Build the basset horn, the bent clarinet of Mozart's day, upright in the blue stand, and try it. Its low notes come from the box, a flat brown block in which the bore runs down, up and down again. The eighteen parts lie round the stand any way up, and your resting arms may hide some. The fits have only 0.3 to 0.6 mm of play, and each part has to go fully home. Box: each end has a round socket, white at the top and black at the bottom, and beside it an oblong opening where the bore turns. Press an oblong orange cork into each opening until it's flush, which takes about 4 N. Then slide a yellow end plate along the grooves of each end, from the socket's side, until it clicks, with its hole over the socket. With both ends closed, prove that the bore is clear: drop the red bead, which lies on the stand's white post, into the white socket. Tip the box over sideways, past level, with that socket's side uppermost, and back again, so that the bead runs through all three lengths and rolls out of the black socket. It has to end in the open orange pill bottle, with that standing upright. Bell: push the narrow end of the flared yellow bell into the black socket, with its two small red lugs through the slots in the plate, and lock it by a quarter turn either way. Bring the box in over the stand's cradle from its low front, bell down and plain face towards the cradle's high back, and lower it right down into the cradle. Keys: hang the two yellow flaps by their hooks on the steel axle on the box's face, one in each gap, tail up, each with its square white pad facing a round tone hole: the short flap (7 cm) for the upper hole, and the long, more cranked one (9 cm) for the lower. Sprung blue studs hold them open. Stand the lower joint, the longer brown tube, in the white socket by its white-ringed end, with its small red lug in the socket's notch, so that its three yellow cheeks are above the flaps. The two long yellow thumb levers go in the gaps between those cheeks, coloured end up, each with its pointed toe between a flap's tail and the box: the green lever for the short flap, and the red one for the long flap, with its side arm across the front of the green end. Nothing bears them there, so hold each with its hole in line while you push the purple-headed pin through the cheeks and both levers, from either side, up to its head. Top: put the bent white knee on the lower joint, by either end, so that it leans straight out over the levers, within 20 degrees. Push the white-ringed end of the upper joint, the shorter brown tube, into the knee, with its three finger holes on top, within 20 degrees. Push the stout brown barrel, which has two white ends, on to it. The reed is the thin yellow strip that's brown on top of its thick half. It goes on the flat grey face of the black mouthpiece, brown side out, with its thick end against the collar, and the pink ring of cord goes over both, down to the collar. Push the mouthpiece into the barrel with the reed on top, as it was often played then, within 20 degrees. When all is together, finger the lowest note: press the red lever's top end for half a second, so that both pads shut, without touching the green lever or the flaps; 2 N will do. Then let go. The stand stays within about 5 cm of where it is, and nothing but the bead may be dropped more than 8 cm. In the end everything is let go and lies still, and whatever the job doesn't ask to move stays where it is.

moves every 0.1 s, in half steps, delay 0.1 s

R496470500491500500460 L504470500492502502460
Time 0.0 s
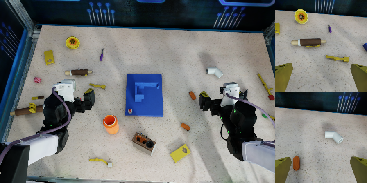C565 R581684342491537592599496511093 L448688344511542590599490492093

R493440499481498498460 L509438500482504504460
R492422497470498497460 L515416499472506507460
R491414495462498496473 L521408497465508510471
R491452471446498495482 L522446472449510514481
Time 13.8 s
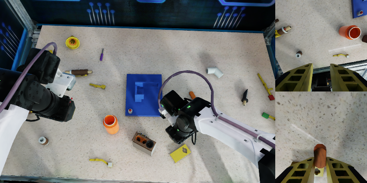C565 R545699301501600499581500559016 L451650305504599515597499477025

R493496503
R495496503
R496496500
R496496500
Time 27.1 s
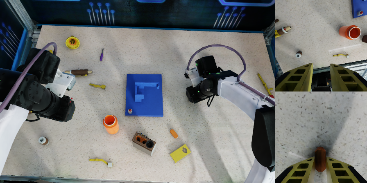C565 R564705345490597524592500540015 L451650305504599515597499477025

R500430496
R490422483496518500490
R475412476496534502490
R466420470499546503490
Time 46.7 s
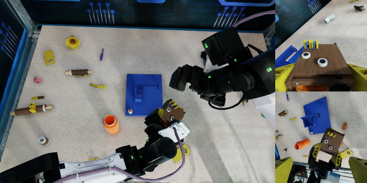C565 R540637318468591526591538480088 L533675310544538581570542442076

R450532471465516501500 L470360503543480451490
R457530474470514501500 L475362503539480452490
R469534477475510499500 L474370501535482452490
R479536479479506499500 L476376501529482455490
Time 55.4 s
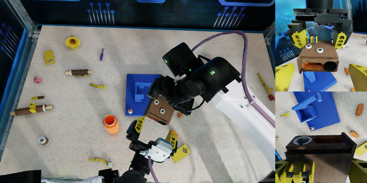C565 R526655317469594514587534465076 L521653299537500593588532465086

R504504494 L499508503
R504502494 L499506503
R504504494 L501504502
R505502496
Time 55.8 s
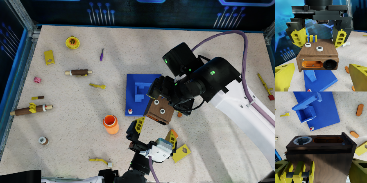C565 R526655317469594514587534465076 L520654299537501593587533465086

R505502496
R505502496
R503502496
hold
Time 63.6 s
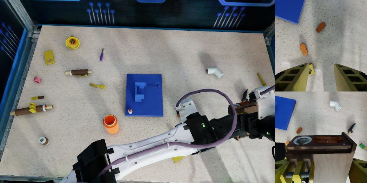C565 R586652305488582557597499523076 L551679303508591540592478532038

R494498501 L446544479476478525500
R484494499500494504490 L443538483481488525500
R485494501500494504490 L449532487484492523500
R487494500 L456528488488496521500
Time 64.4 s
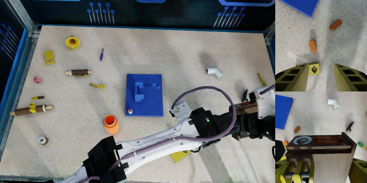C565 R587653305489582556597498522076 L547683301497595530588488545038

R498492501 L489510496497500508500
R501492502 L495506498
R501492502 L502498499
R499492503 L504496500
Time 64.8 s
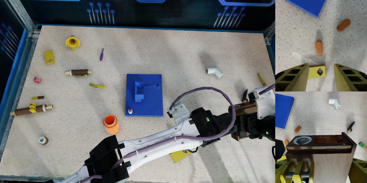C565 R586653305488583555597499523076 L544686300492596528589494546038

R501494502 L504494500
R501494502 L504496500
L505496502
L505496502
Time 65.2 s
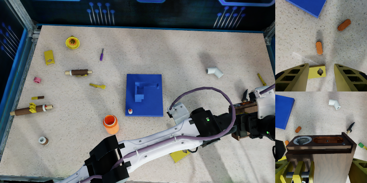C565 R586652305488582556597499523076 L544686300492596528589494546038

L504496500
L505496502
L505496502
L488496503
L477496502
L468496502
R504504500 L476476505504502494500
R507506501 L483454510506502486500
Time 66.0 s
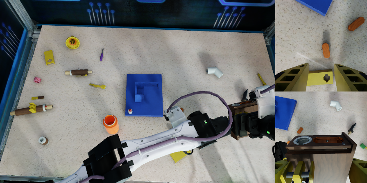C565 R585651305486582556597501524076 L540692299487596526589500546038

R507506501 L485446510506502486500
R507504501 L479454508506502488500
R507506501 L478460509505502491500
R507506501 L475466508504504494500
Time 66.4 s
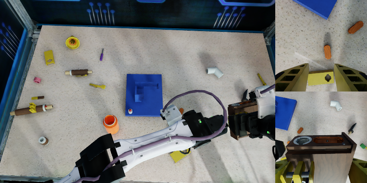C565 R585651305486582556597501524076 L538690300490596527588496547038

R506504499 L477466507504504494500
R506504499 L481464507504504494500
R504504500 L487462506503504492500
R503504501 L492462506503504492500
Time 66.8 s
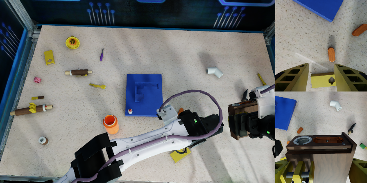C565 R586651305486582556597500523076 L536690300490596527588496547038

R502504499 L491464504504504494500
R502504499 L490464503504504494500
L490464503504504494500
L493466503502504495500
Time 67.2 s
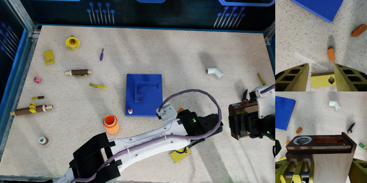C565 R586651305487582556597500523076 L535689300491596527588495547038

L498476505
L499494503
hold
L501504497
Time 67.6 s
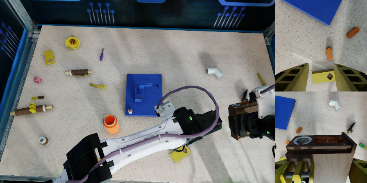C565 R586652305487582556597500523076 L535685301494596529589492545038

L501504497
L501504497
L501504497
L499504498
L501504497
L501504497
L499504498
hold
L522512496495492503500
L542518495491484504500
L542522495491484504500
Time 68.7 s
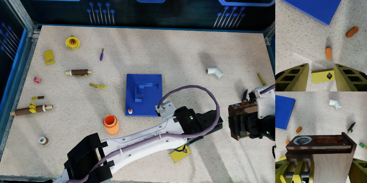C565 R586652305487582555597500523076 L537684302494596528588492546038

L523542487487480511500
L497538479489484514500
L495526480492488511500
L491518482495492509500
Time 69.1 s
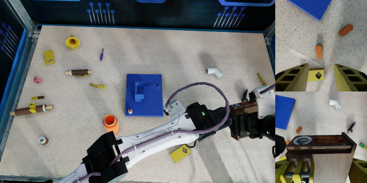C565 R586652305487582555597500523076 L542687303492597525585494552038

L495514485496494506500
L497512488498496505500
L499512489498496505500
L500512491
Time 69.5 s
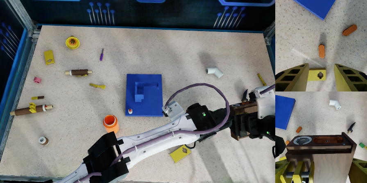C565 R586652305487582556597500523076 L542687302490597524584495554038

L499512494
L496508497
L496502500
hold
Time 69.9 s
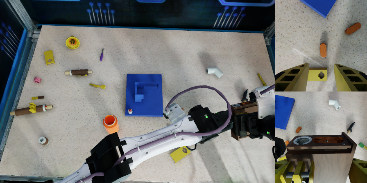C565 R586652305488582556597499523076 L542689301488597523583497555038

hold
L481502502
L469502504
L463498507
L484472512504502489500
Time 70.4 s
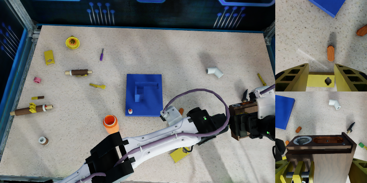C565 R586652305488582556597499523076 L537694299481596520583505555038

L496452520508502480500
L495450522508502480500
L489460519506502484500
L489466519505502487500
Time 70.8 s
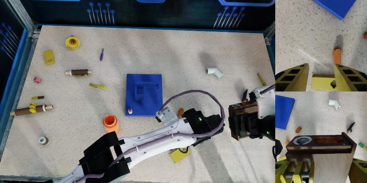C565 R586652305488582556597499523076 L534693299482596520583504556038

L488470517505502487500
L488468517505504487500
L493466517506504486500
L502464517506504486500
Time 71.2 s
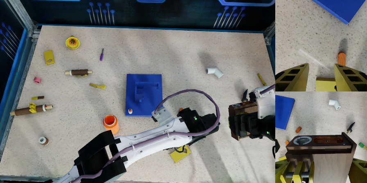C565 R586652305488582556597499523076 L531693299481596520583504556038

L506466517506504486500
L505468515505504487500
L505468515505504487500
L504468513506504488500
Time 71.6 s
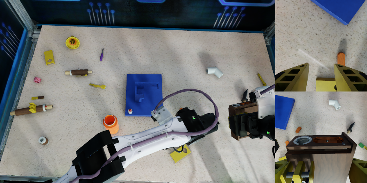C565 R586652305488582556597499523076 L531693299483596520583503556038

L504470513506502488500
L504478509503502492500
L502492504
hold
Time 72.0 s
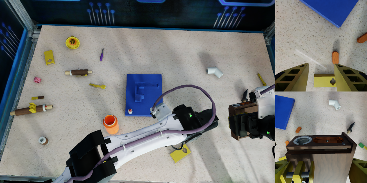C565 R586652305488582556597499523076 L532688301488597523584497555038

L499506498
L499506498
L499506498
L499504498
L499504498
L500504500
L500504500
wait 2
L526506499499498503500
L547506497497496504500
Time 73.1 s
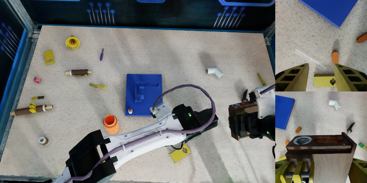C565 R586652305488582556597499523076 L532688301489597523584497554038

L549508496497496504500
L536522487495492507500
L509524478493494512500
L505518478494494512500
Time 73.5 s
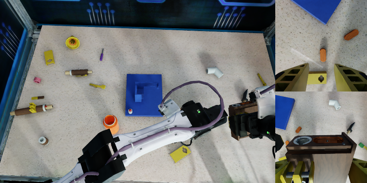C565 R586652305488582556597499523076 L540688304491597523583494556038

L498514481495496509500
L495512485497496508500
L498512486496498506500
L498512486496498506500
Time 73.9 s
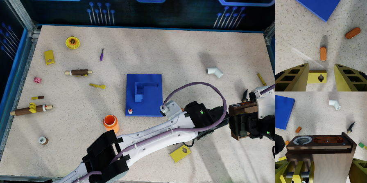C565 R586652305488582556597499523076 L540689303489597522582496557038

L498510487498498505500
L500510491
L500504496
hold
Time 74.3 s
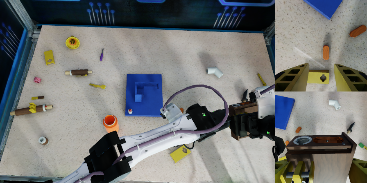C565 R586652305488582556597499523076 L540690301487597521582499557038

hold
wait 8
R508480485500502500490
R516460468500504500490
R537468458500516500490 L505476496
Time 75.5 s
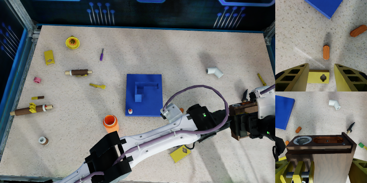C565 R587651305488582556598499522076 L540690301486597521582499557038

R551478453498524501490 L511456490
R541498460496520500490 L509458491
R530512466492518502490 L504496489498498505500
R524520471490516503490 L496532491494496512500
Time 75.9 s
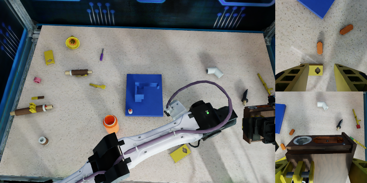C565 R594647301496579561600498510076 L543683302491597522582495557038

R527526469488518503490 L500550496494496512500
R526528470488516503490 L504546498496496506500
R516524474488512503490 L504526498
R511522477490508503490 L504516498
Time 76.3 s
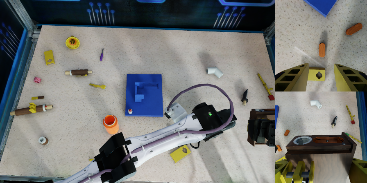C565 R599648299501580561600498501076 L543689301485597520581500559038

R509522478490508503490 L504520498
R511522477490510503490 L504526500
R511522477491510504490 L506526499
R514522478491512504490 L509522500
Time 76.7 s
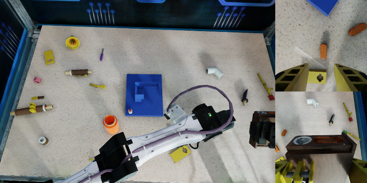C565 R601649297503580560600498497076 L543692301484597520581502559038

R510520480491510504490 L509520500
R503518483491506504490 L509512500
R500514487491504504490 L507506501
R498514487491502504490 L506504499
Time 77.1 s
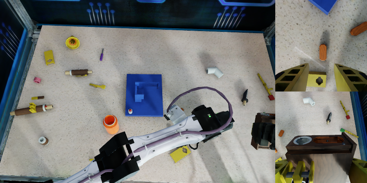C565 R602650296506580560600498493076 L543694301484597520581502559038

R498514487491502504490 L506502499
R498514487491502504490 L504502500
R498514487493502503490 L504502500
R497512490493502503490 L504500498
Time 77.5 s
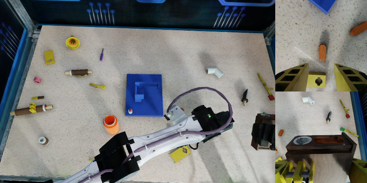C565 R603651295506581559600498493076 L543695301484597520581501559038

R497510493 L504496500
R498504496 L504490500
L504488500
L502488499
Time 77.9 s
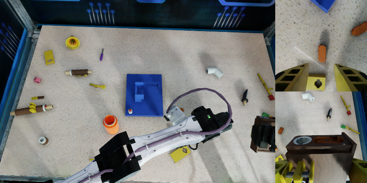C565 R602652294505582557600499492076 L543696301484597520580501559038

L502488499
L501488497
L500496500
L499506503
L500516504
L501524506499498498500
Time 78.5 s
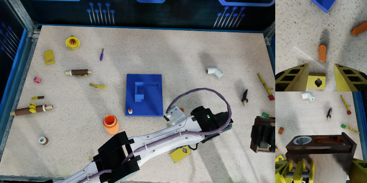C565 R602652294505582557600500492076 L543696301485597520580500559038

L500526509
L500524509
L501516506
L503512510
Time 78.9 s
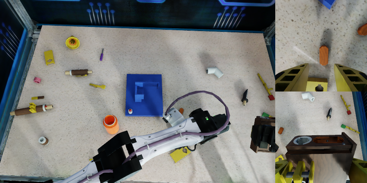C565 R602652294505582557600500492076 L543701301484597519580501559038

L501512511
L499510512
L497512512
L498512514
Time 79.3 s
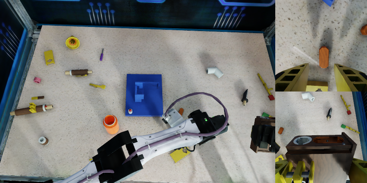C565 R602652294505582557600500492076 L543703301485597519580501559038

L497508512
L497504512
L499500512
L498500510
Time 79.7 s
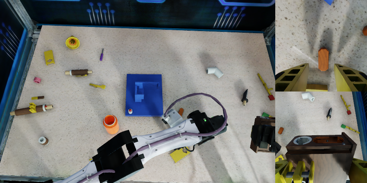C565 R602652294505582557600500492076 L543704301486597519580500560038

L496500511
L496500511
L495500509
L496500506
hold
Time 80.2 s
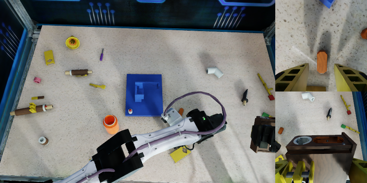C565 R602652294505582557600500492076 L543704302486597519580500561038

hold
hold
hold
L501500502
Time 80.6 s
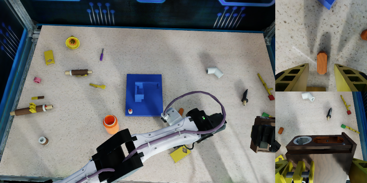C565 R602652294505582557600500492076 L542704302486597519580500560038

hold
hold
hold
hold
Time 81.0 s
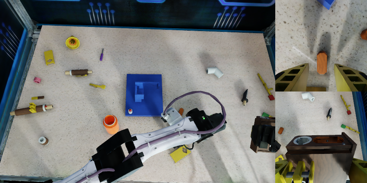C565 R602652294505582557600500492076 L542704302486597519580500560038

L501500502500500500462
L501500502500500500462
L501500502500500500485
L501500502500500500486
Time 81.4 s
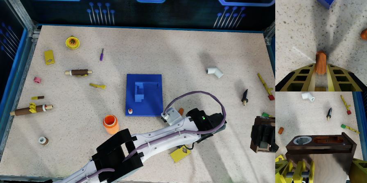C565 R602652294505582557600500492076 L543704303486597519580500560015

L501500502500500500486
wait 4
R511474510501500502490 L502496499
R522446518499502507490 L499492498
R523438520502502508490 L498492496
R521438525502498513490 L496494497
R515448522500496518490 L496496495
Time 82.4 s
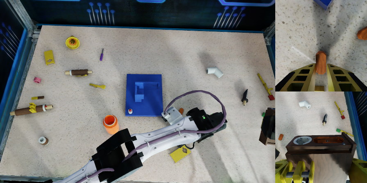C565 R608644298507581558599501487076 L543703303487597520580499560015

R515436522501498521490 L494496496
R515436535506498526490 L491498495
R509444542507500532490 L491498495
R504456540506500535490 L493500495
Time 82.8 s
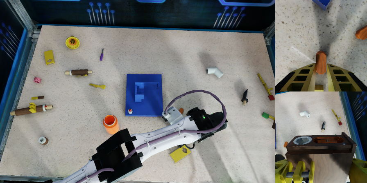C565 R614633305503580560598509483076 L543703303487597520580498560015

R492464553507502541490 L494498496
R483468561508506549490 L496498497
R467478569507508556490
R455486573504510560490
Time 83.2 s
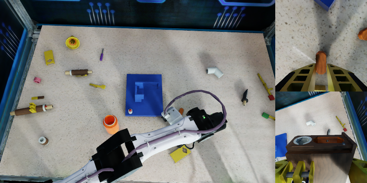C565 R617628315493577563595525480076 L542703303486597519580500560015

R435494573503510561490
R425492576504510558490
R444488558506508544490
R441492553503508543490
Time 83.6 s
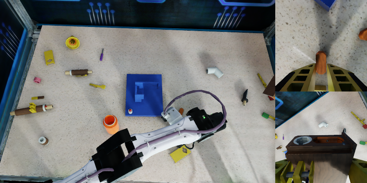C565 R609629325477575562584548475076 L542703303486597519580500560015

R434500552501508544490
R432504548499506540490
R423516544494504543490
R422524540490506543490
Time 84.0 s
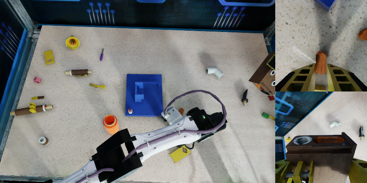C565 R600628331468570564574561471076 L542703303486597519580500560015

R424526536489504541490
R418528533487504542490 L500472500
R415528530486504545490 L500444500
R421524525486502540490 L499436498
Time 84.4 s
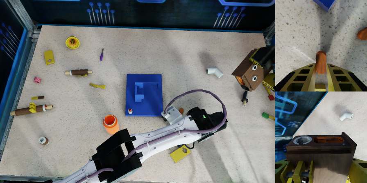C565 R589632336458568561562570465076 L543701303487597519580499560015

R423524519485502538490 L483432493500504500490
R426522518485502538490 L465434488499506503490
R422528513483502539490 L460426486499510503490
R421530507481500538490 L453420485500514500490
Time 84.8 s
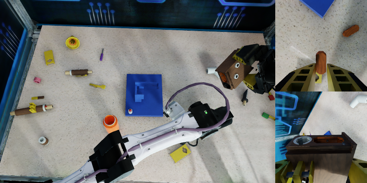C565 R578635338450565557550576458076 L543688303491597521581495559015

R422530504478500537490 L447426486502516499490
R426528502480498536490 L442436486503518501490
R428530499478498537490 L450438493505520497490
R430536494475498536490 L457438498509524496490
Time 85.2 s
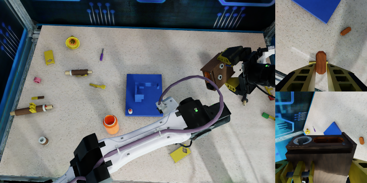C565 R568639338441562551538578450076 L536673300496597524585491552015

R431534491474498534490 L463442502511526495490
R430536485473496535490 L471438509515530490490
R429540481469496537490 L478434515519534489490
R442536481474496533490 L489450519519528489490
